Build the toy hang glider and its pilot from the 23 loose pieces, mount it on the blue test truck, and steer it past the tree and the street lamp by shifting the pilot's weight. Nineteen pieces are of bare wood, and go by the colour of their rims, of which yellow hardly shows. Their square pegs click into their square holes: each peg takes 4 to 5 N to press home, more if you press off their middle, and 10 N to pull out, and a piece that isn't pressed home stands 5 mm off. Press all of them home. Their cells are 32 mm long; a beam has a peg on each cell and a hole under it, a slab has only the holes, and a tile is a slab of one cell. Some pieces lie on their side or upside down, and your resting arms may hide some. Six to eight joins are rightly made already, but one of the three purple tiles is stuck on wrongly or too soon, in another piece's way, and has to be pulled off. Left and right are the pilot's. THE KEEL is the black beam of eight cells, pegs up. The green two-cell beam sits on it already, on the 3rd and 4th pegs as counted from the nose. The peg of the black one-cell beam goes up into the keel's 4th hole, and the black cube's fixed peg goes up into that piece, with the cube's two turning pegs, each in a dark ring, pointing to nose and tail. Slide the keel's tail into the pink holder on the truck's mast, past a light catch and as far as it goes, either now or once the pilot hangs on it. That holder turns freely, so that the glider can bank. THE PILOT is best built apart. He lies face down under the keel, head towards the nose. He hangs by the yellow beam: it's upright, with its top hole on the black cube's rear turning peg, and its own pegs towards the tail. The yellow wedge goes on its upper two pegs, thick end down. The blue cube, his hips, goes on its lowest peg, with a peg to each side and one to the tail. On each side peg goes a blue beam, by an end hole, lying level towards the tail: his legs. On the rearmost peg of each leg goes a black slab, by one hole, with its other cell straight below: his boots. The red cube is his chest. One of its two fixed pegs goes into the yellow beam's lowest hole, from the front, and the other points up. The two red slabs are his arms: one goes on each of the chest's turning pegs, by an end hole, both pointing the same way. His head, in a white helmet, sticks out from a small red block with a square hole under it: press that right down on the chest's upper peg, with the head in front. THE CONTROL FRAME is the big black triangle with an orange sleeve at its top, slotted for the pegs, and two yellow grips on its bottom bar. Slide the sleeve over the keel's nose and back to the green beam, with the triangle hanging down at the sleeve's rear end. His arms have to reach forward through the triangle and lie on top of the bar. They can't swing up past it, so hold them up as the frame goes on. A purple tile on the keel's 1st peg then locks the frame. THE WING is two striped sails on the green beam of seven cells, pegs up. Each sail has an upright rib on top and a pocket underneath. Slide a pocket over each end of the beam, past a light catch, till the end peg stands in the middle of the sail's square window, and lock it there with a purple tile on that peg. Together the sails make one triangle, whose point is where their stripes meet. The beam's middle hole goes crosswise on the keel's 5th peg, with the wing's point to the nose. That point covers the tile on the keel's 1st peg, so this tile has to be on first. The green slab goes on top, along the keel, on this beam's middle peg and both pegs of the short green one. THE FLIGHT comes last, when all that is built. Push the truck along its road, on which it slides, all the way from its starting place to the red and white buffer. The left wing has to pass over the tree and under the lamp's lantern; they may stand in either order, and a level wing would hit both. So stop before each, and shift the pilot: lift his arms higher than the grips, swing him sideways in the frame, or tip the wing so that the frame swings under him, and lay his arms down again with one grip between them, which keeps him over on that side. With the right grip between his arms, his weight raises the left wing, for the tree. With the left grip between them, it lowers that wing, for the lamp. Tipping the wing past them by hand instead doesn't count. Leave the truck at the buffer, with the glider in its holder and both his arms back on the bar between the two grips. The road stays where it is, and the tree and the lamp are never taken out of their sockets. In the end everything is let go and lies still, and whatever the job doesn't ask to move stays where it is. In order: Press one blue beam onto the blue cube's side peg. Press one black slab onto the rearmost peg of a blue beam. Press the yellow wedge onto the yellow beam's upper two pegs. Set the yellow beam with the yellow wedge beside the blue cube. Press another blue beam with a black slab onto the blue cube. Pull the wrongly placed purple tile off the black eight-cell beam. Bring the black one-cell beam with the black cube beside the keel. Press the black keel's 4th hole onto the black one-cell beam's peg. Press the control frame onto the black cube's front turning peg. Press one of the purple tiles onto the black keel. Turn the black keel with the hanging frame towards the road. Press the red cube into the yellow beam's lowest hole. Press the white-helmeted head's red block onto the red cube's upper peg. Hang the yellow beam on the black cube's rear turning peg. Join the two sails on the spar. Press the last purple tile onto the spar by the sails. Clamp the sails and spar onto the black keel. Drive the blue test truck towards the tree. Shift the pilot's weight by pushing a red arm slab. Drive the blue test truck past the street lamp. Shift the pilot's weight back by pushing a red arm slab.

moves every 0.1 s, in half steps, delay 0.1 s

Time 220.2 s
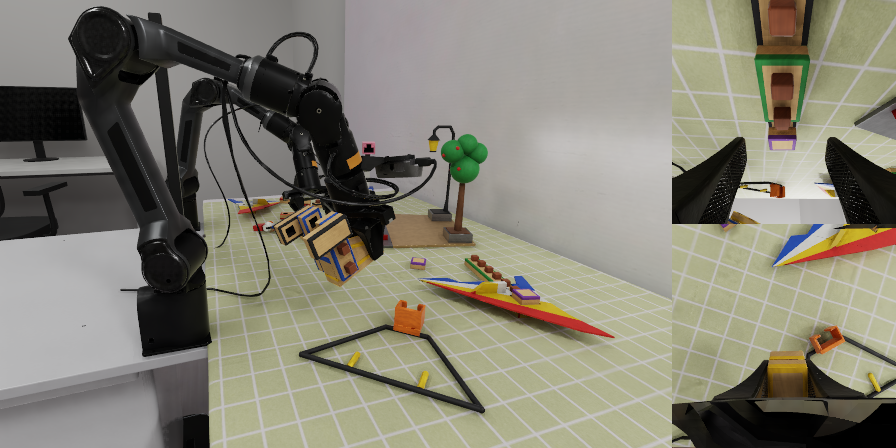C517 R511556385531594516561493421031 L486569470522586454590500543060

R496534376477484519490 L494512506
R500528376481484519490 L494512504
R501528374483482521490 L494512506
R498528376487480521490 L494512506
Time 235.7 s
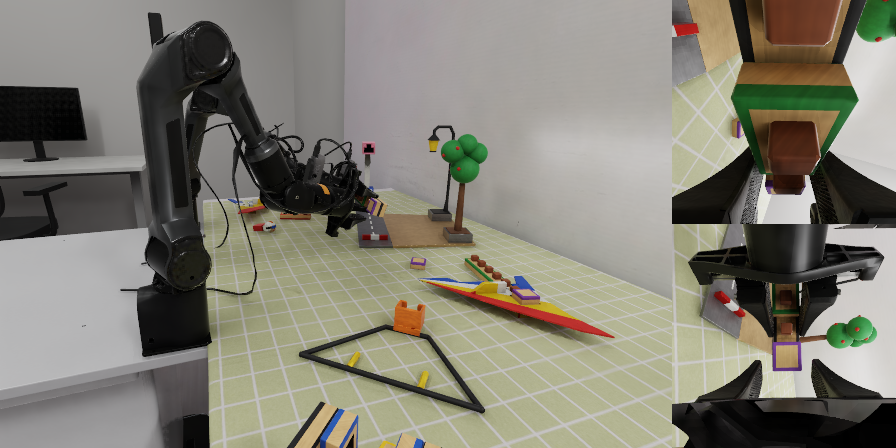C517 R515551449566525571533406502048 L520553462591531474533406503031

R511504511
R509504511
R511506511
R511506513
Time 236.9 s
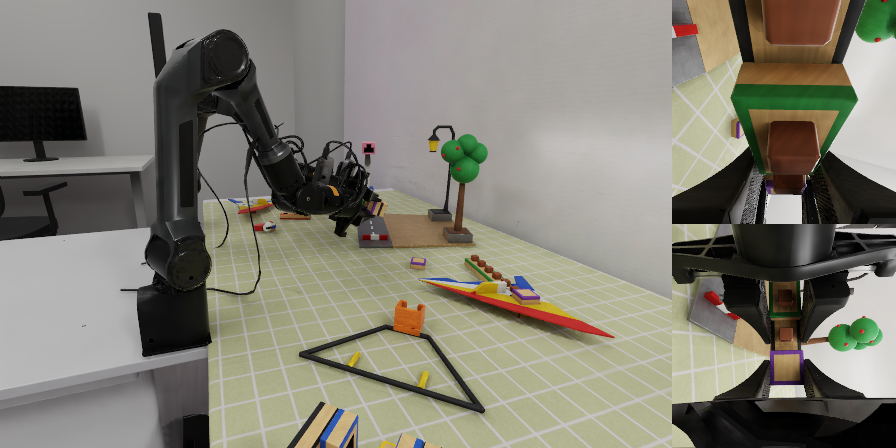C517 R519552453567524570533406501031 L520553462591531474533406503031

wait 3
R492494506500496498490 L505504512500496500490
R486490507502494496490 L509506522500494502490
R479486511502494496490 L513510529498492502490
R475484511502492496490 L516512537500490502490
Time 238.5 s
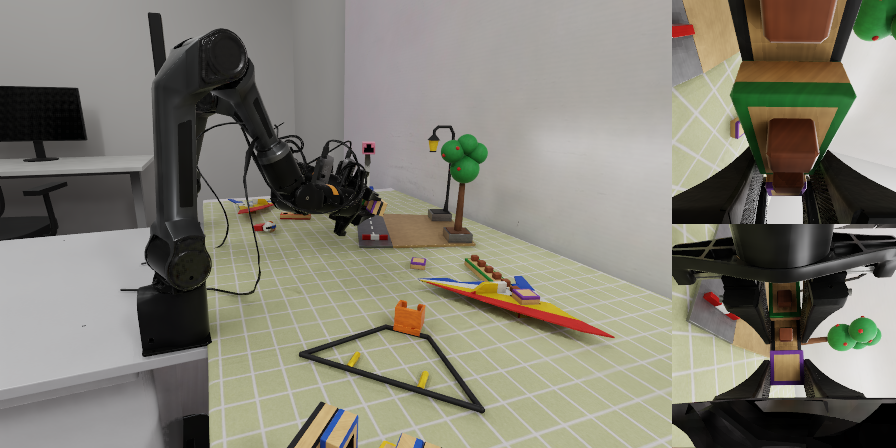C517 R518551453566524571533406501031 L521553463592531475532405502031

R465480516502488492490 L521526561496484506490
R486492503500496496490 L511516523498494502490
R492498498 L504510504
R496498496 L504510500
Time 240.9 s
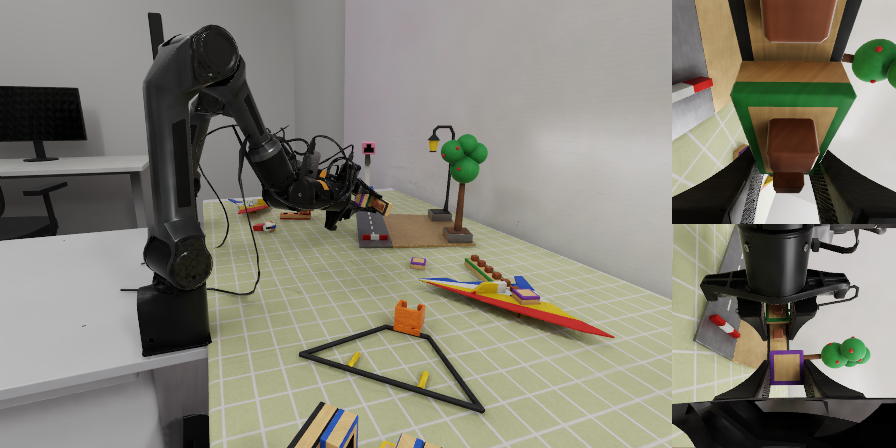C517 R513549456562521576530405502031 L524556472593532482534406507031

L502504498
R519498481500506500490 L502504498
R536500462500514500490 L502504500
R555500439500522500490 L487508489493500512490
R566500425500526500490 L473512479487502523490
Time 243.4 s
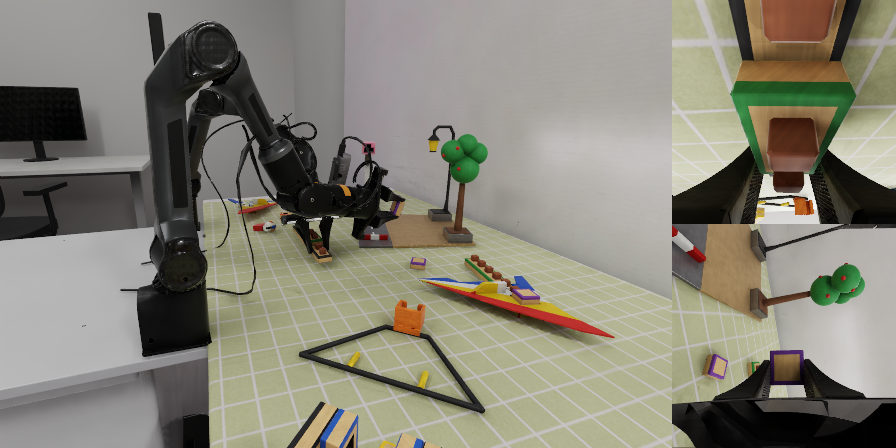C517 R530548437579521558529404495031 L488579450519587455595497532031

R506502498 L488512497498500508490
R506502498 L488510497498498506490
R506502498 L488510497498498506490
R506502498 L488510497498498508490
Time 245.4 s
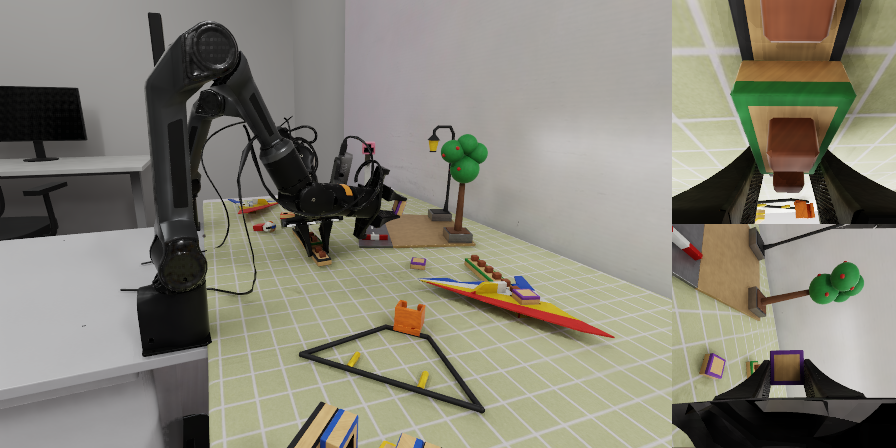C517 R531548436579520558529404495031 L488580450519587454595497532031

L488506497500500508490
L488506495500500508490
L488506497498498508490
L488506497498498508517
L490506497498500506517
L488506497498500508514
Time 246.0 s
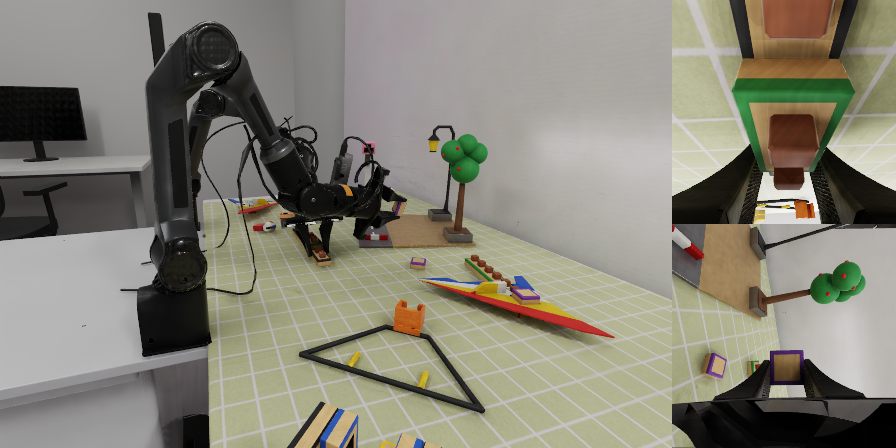C517 R531548436579521558529404495031 L488580450519587454595497532039

L488506497498498508500
L488506497498498508500
L488506495498498508500
L488506495500500508500
L488506497500500508500
L488506497498498508500
L488506497498498508500
L488506497498500508500
L488506497498500508500
L488506497498500508500
L488506495498500508500
L488506495498500508500
L488506495500500508500
L488506495498498508500
L488506497498498508500
L488506497500500508500
L488506497500500508500
L488506497498498508500
L490506497498498508500
L488506497498500508500
L488506497498500508500
L488506495498500508500
L488506495498500508500
L488506495498500508500
L488506495498500508500
L488506495498500508500
L488506495498500508500
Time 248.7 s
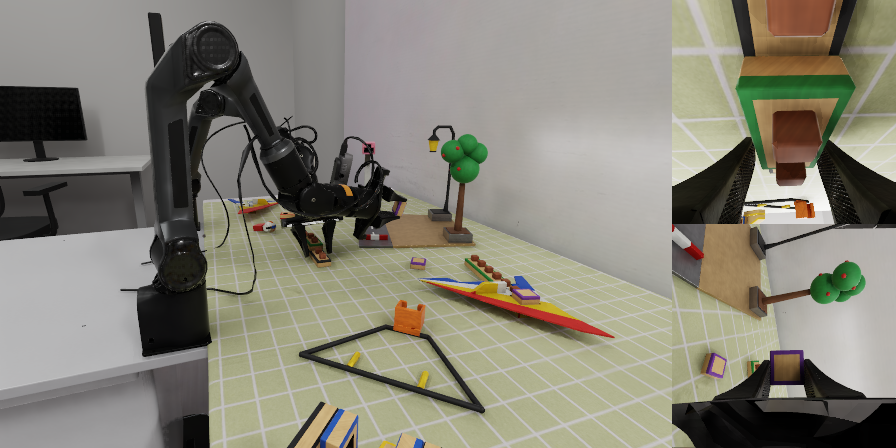C517 R531548436579521558529404495031 L488580450519587454595497532047

L490506497500500506500
L492504498
L494502500
L496502500
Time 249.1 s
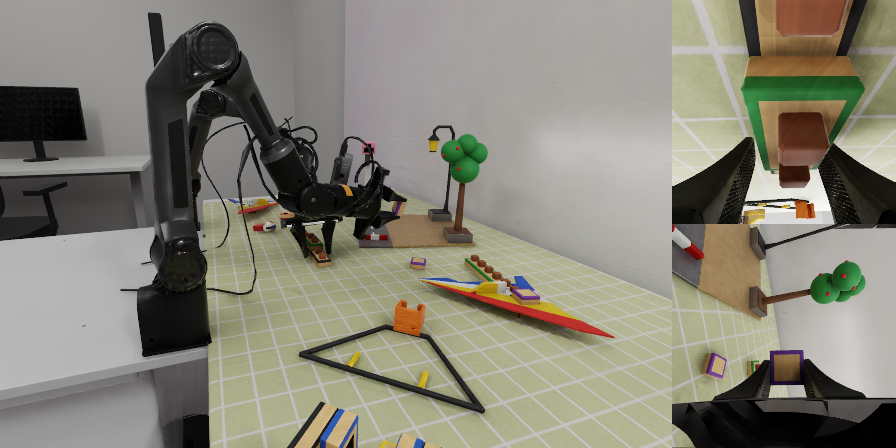C517 R531548436579521558529404495031 L487581449518587454595498533047

L493478514
L493454528500500500500
R491508516505498512490 L494436548500496496500
R482514531511496527490 L499426564500490494500
R469522550514496543490 L507432589500480494500
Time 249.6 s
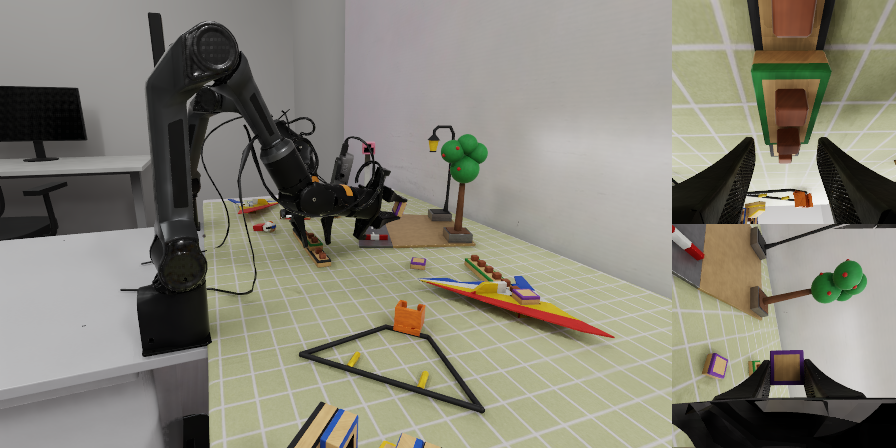C517 R531549437578523558532405494031 L487574453519586453594497533047

R459526564515494551490 L517440607498472492500
R448530575517498561490 L525446629499466490500
R442534579518500569490 L531448640499462488500
R435538587514506577490 L533452644499460488500
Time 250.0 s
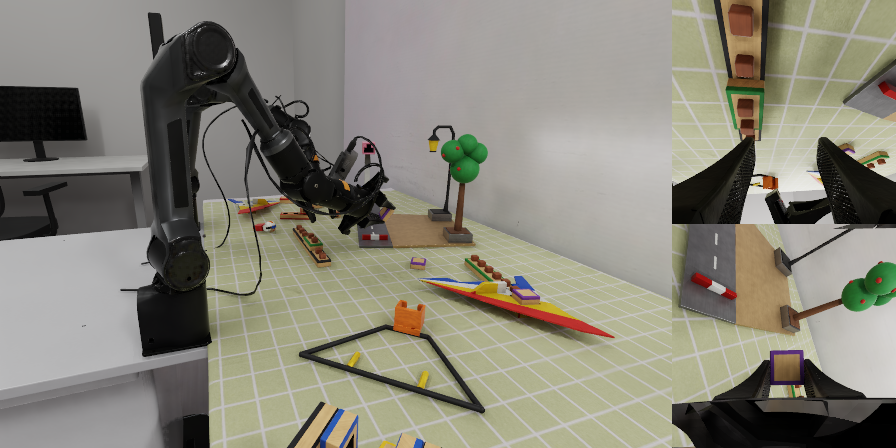C517 R524555447568540562558420488031 L491564470531585457588492548047

R433540589512510581490 L535456646499460486500
R429544592504516580490 L536464648501458486500
R429550590500522582490 L538470650501458486500
R427550588494524576490 L539478646503460488500
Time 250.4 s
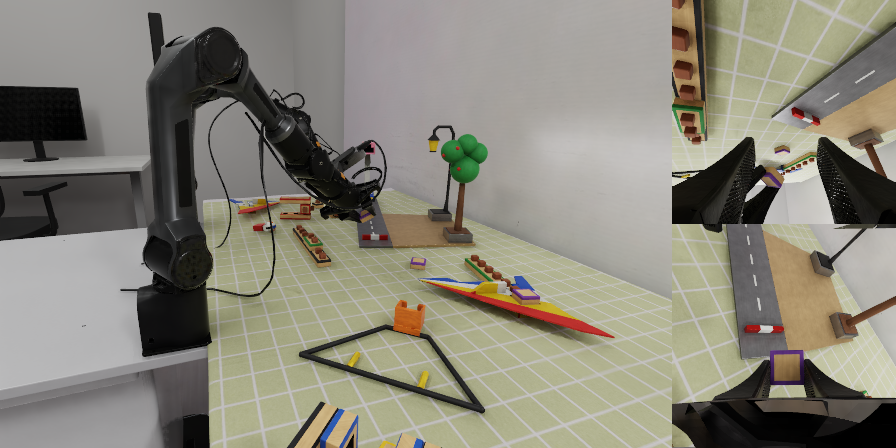C517 R514560462550562561585452479031 L497557494545582465574488566047

R427550586492528576490 L541482642503462488500
R434548577489532565490 L539486628503468488500
R438548569483528555490 L538494616503472490500
R449552549486524541490 L531500596502478494500
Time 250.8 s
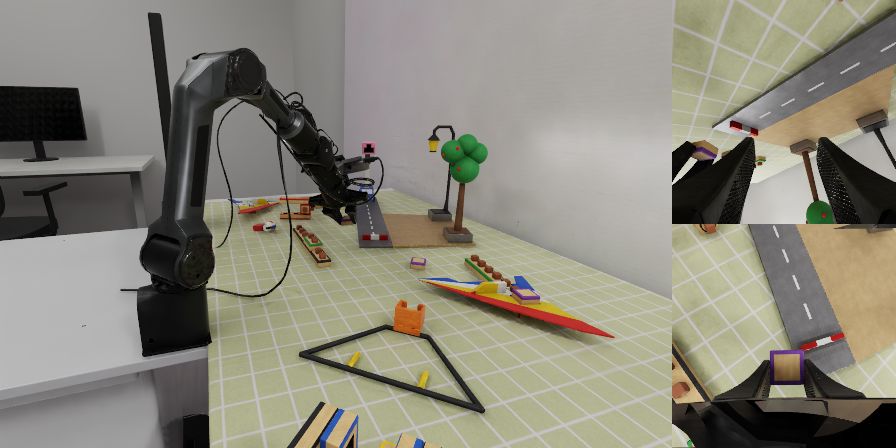C517 R504568477530581551593487465031 L503555516556580476559483579047

R462556534488518529490 L526502579502480494500
R477550517493508514490 L517500551502488496500
R488540509498502506490 L511498529500492496500
R494530506 L507496512
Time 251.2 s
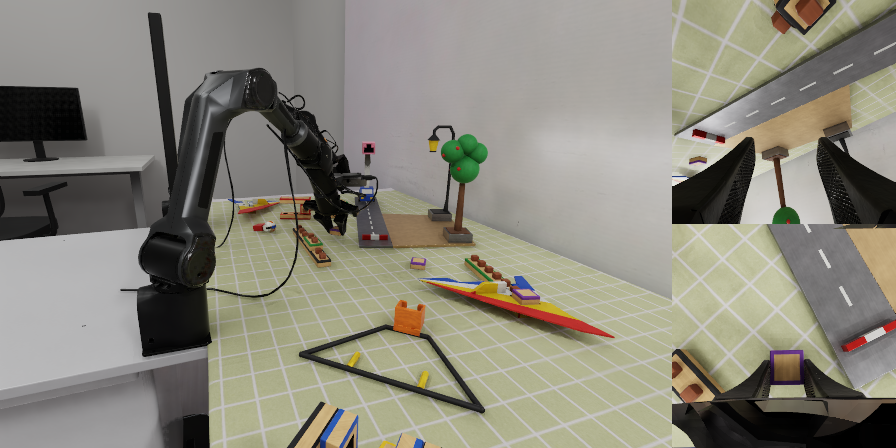C517 R498577482522588543590500456031 L506556527559579481551482584047

R498526504 L506498508
R496518502 L506498508
R494512500 L503498510
R494506500 L503498510
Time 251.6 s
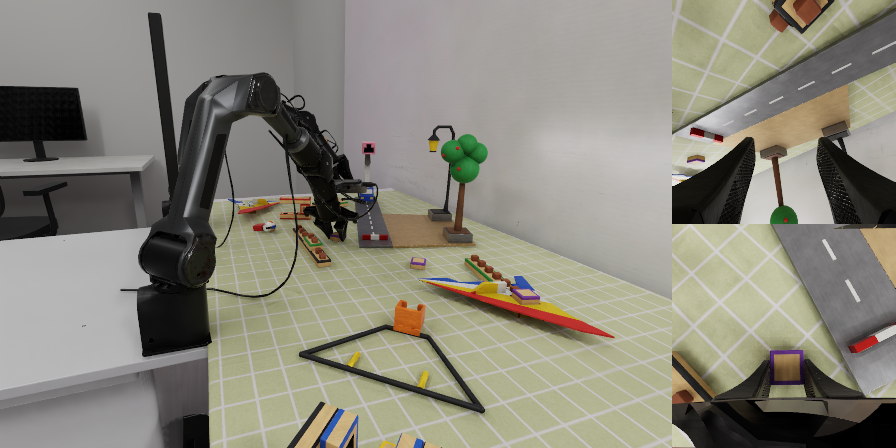C517 R499581483522588543589500455031 L506555527559578481551482584047

R494502502 L503498510
R494502502 L504498508
R494502500 L504498508
R494502500 L504498508
R494502500 L504498508
R494502500 L504498508
R494502502 L504500508
R496502502 L504500506
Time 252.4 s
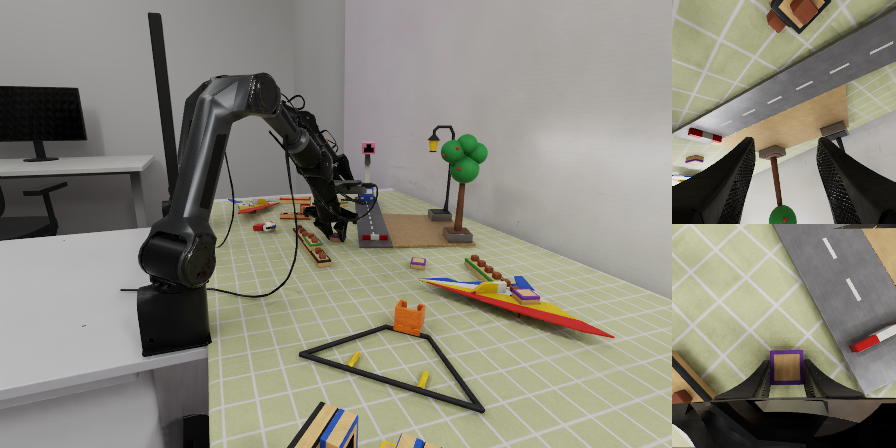C517 R498581483522588543590500456031 L506555528560578481550482585047

hold
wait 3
R498500500500500500518
R498502500498500500518
R498500500498500500515
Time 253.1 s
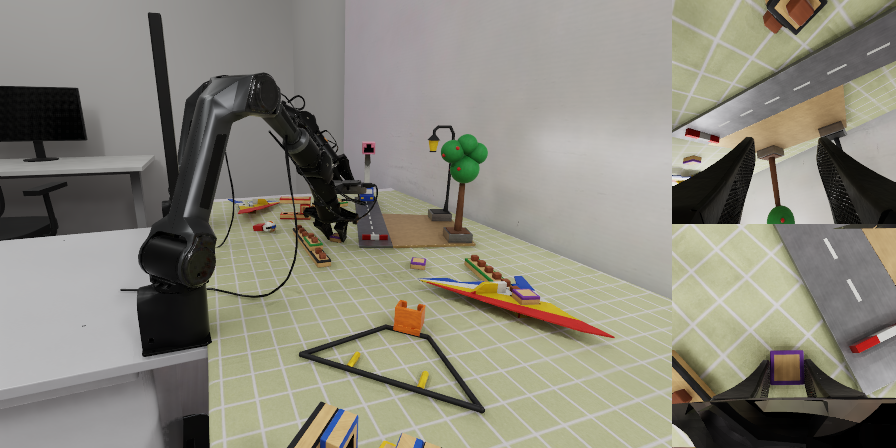C517 R499581483522587543590500456039 L507555528560578482550482585047

hold
hold
hold
hold
hold
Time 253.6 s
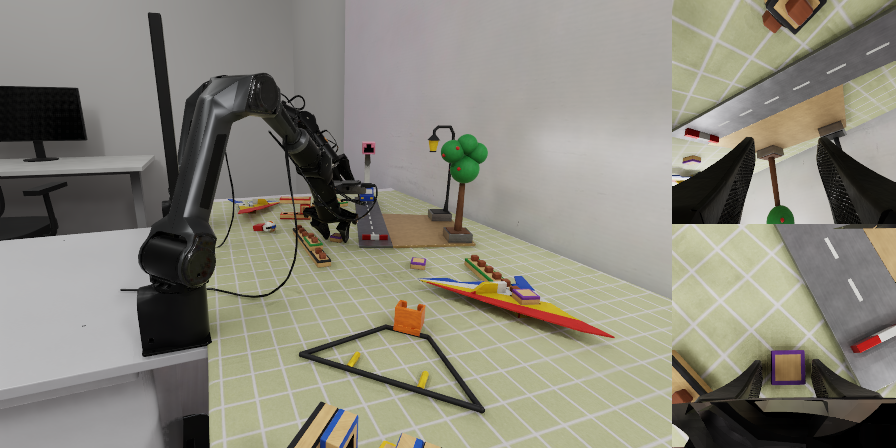C517 R498581483522587543590500456048 L507555528560578482550481585047

hold
hold
hold
hold
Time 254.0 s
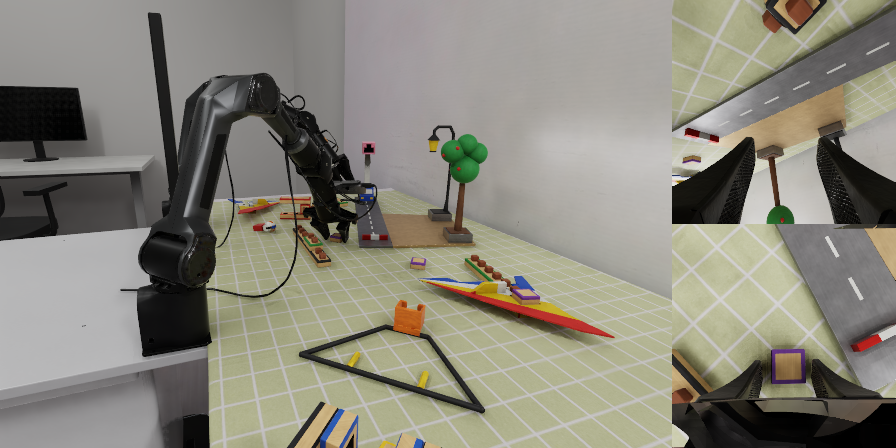C517 R498581483522588543590499456048 L507555528560578482550481585047

hold
L492502508510510501514
L485504517520520501514
L478508529532532502507
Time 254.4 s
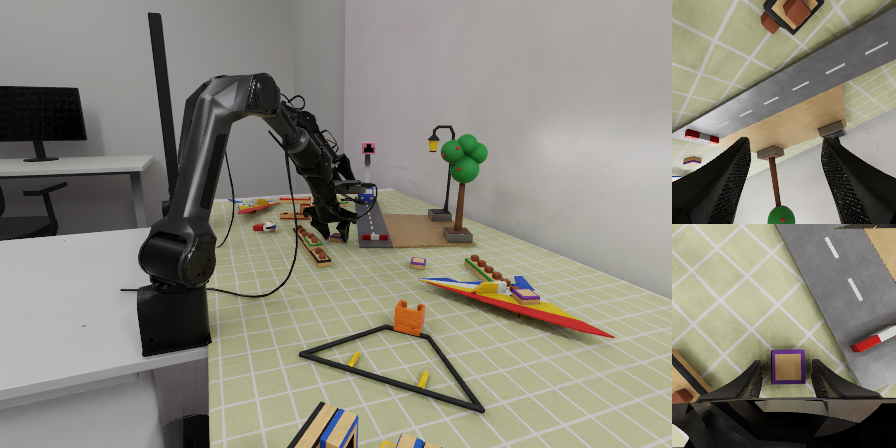C517 R498581483522588543590499456048 L507555529560578482551480583057

L470512535540540504500
L464514540546548506500
L458514542550556509500
L454514546554562511500
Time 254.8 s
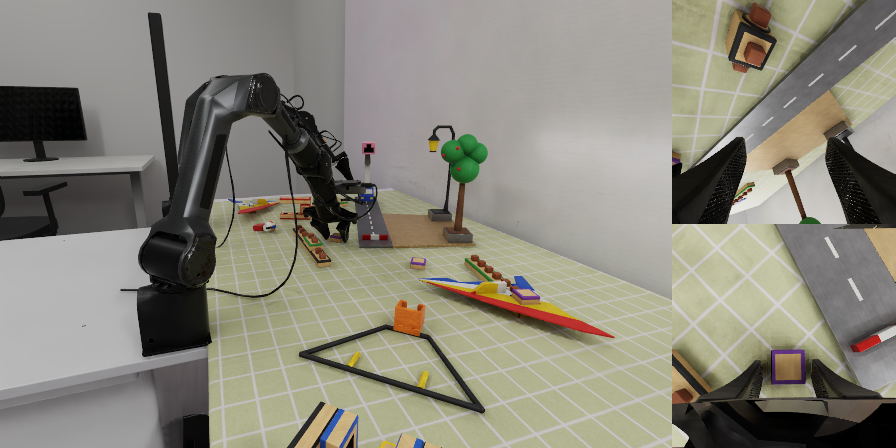C517 R498581483522588543590499456048 L503557536557581487567464565061

L453514550556564511500
L451514552553566513500
L451512554553568515500
L449512551551570517500
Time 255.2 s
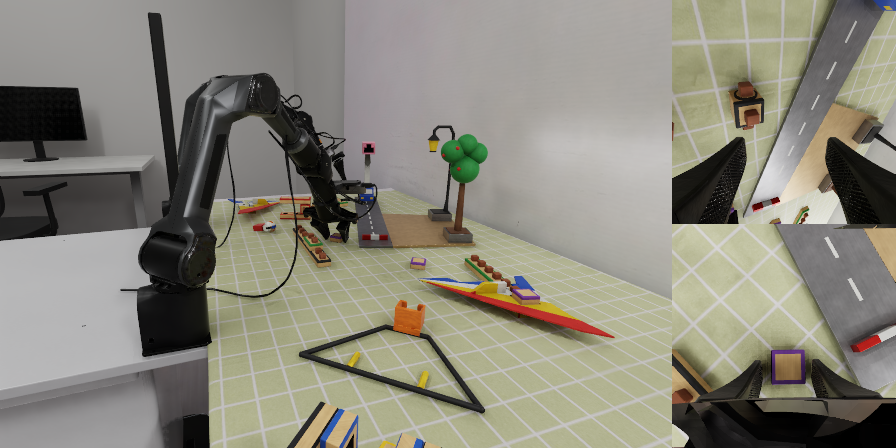C517 R498581483522588543590499456048 L497560545549587494585454527061

L451512552551570519500
L453512554549570521500
L453512554547570522500
L453514554545572524500
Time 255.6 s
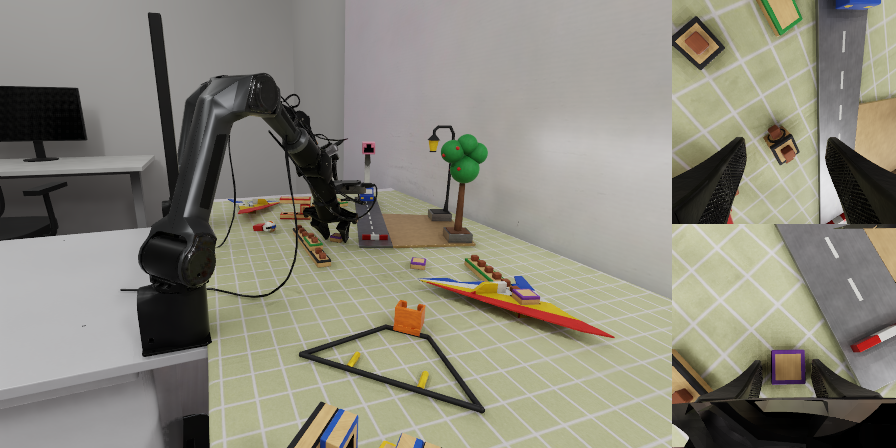C517 R498581483522588543590499456048 L491562554541591501590460482061

L453518554543572526500
L453518552539570526500
L455516550535566528500
L460516544531560526500
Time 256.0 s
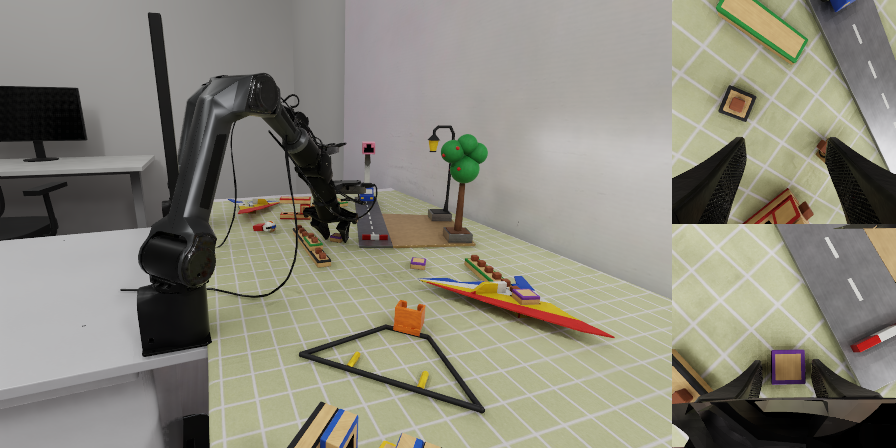C517 R498581483522588543590499456048 L484564563532594508578478441061

L464518540527554525500
L472526535521544521500
L480534529517536519500
L487526517509522512500
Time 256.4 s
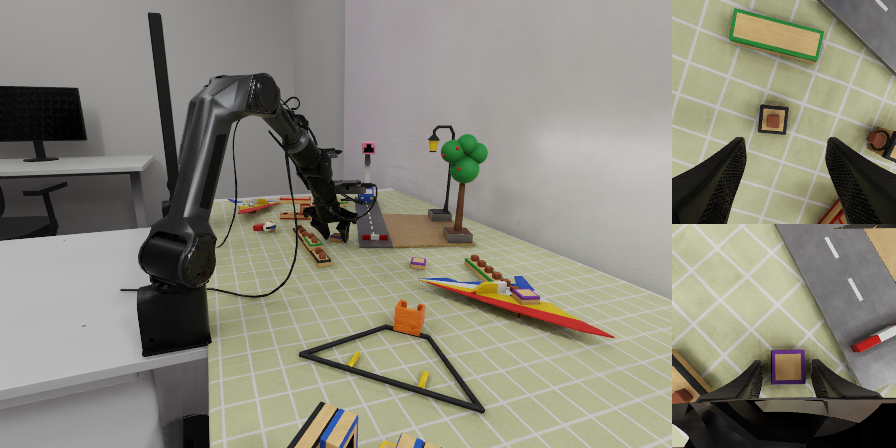C517 R498581483522588543590499456048 L480567569525596513560496420061

L493514510506512506500
L496502506
L498500504
L498500502
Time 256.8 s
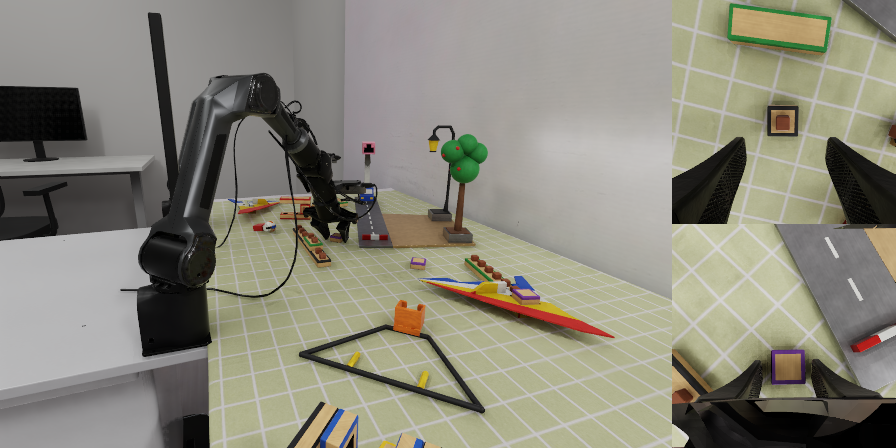C517 R498581483522588543590499456048 L479569571522596514554500416061

hold
L496500502
hold
hold
L496500502
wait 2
L500506502
L502512500
L504516500
L504522498
L504524498
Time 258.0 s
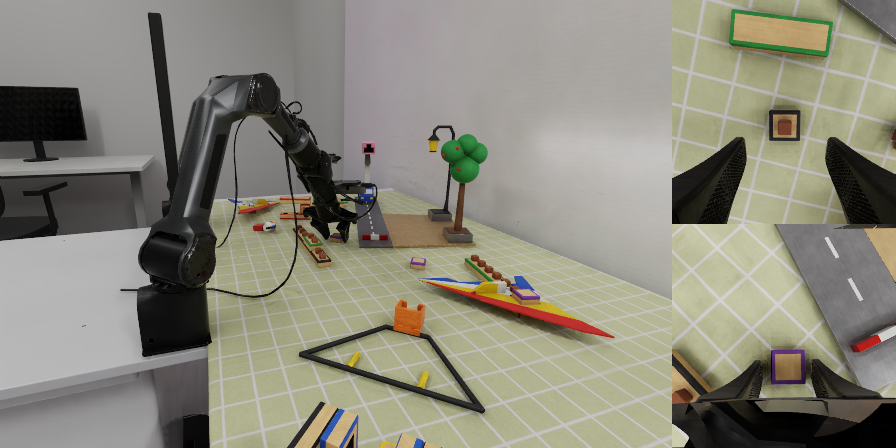C517 R498581483522588543590499456048 L480570572523596515554500416061

L504526496
L502526496
L502526496
L502526496
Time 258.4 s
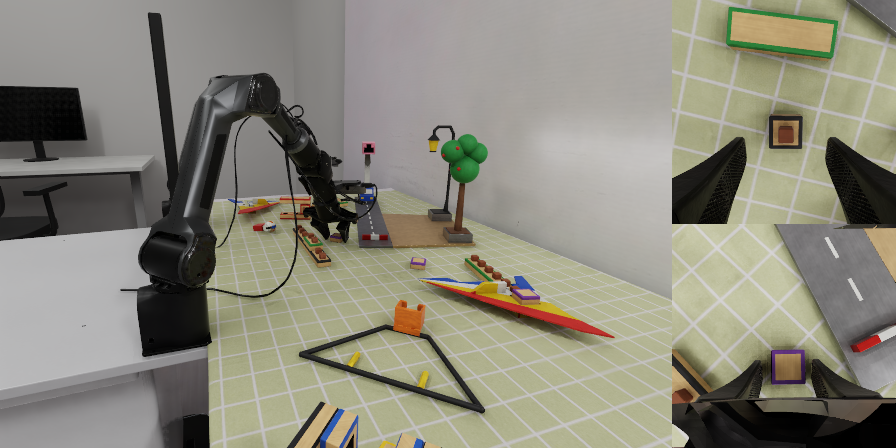C517 R498581483522588543590499456048 L481573572523596515554500416061

L502526496
L502526496
L502526496
L504526496
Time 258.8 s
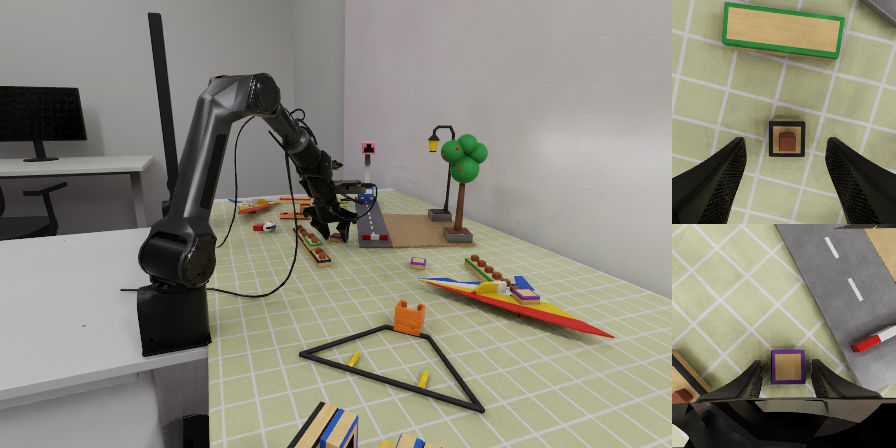C517 R498581483522588543590499456048 L481576573523596515554501416061

L502526496
L502526496
L502524496
L502524494500502500500
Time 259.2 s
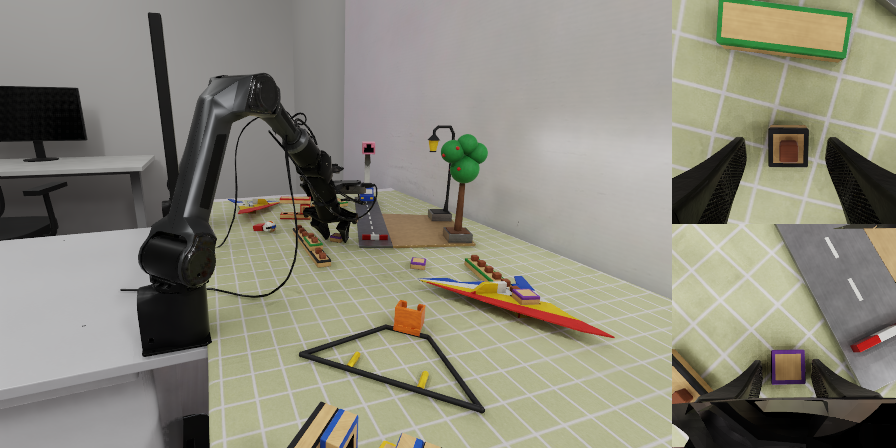C517 R498581483522588543590499456048 L482579574523596516554501416061

L502518494500502500460
L500514492500500502460
L500510492498500502460
L498508492498500502470
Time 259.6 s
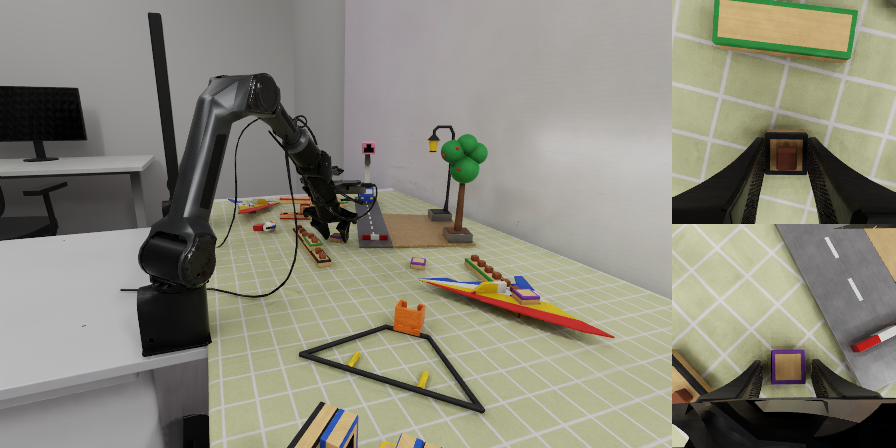C517 R498581483522588543590499456048 L482580574523596516554501416031

L498508492498500502470
L498508492498500502470
L498508492
L498508492
L498508492
L498508492
L498508494
L498508494
L498506494
L498506494
L498508494
L498508494
L498506494
L498508494
L498508494
L498506494
L498506494
L498506494
L498508494
L498506494
L498506494
L498506496
L498508494
L498506494
L498506494
L498506494
L498506496
L498478494
L500450494
L506434470500506500490
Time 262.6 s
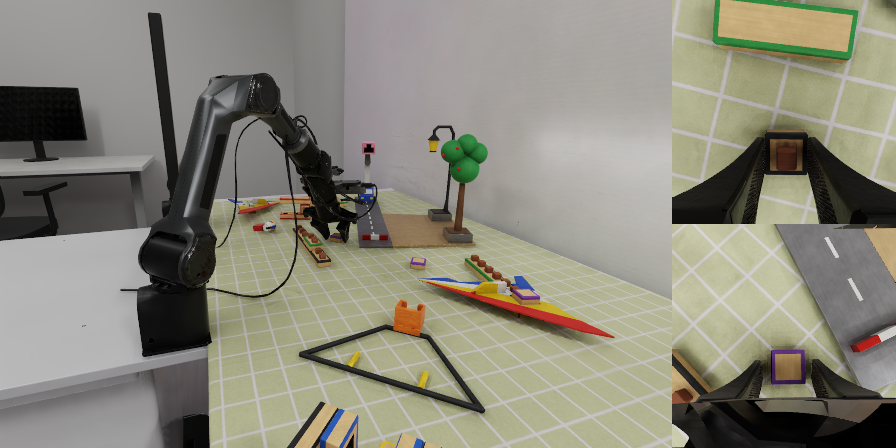C517 R498581483522588543590499456048 L482580574523596516554501416030

L517420449500512498490
L525424433502518496490
L528436425502520498490
L524446421500520498490
